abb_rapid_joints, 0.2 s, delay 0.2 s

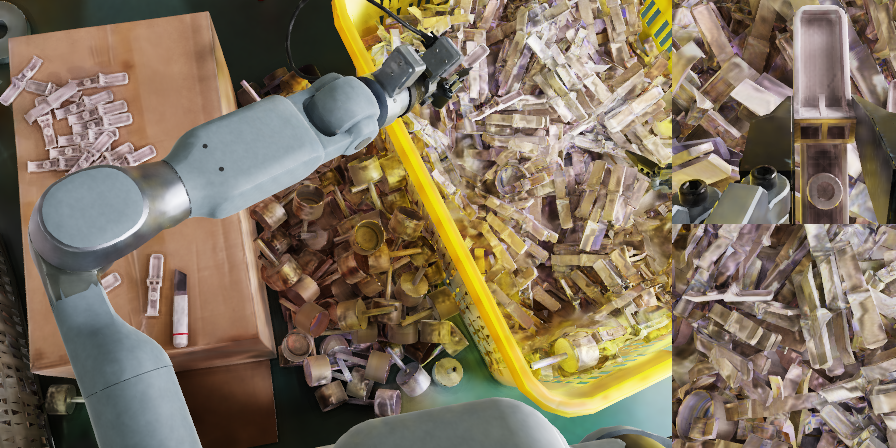R joints -133 28 104 114 63 -34 -34, 421 -448 192, 75 32 -57, 40 -92 2, 101. L joints -33 -77 85 -79 -96 10 -2, 606 -231 122, 41 -74 -54, -89 -45 -6, 21. Camera 108 60 1105, 27 -5 -96, -18 -98 0
T_ROB_R: MoveAbsJ [-132.6,28.4,104.0,114.0,62.6,-33.9,-33.9], vmax, fine, tool0;
T_ROB_R: g_MoveTo 101.4;
T_ROB_L: MoveAbsJ [-32.6,-76.7,85.1,-79.4,-96.2,10.2,-2.0], vmax, fine, tool0;
T_ROB_L: g_MoveTo 20.9;

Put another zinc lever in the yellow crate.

T_ROB_L: MoveAbsJ [-29.0,-80.4,81.9,-77.3,-98.1,8.8,-4.2], vmax, fine, tool0;
T_ROB_L: g_MoveTo 0.0;
